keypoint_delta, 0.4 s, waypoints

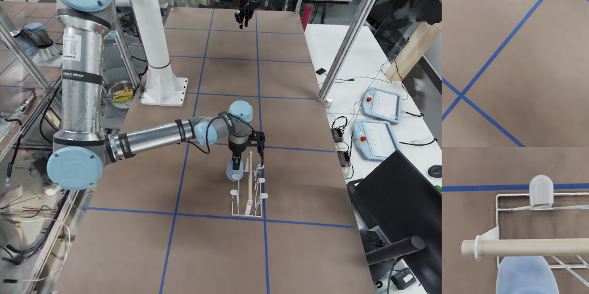R 70 837 521, 0 100 0, -8 0 -100, 73. L 146 719 1442, 0 100 0, -81 0 -59, 37. Camera 1006, 0 81 58, 100 -1 0

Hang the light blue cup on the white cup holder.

R465400503500499504500499495 L500500500496500497504500502
